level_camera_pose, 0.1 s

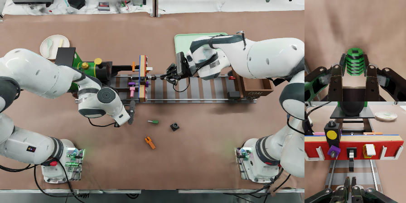R 51 893 480, -82 58 2, 1 -3 100, 4. L -192 1015 274, 0 100 0, -8 0 -100, 31. Camera 1039, -1 94 35, 100 1 0
R513723370418558502501497600004 L452754318500600500492500400031

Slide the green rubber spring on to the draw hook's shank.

L452753318500600500492500400000
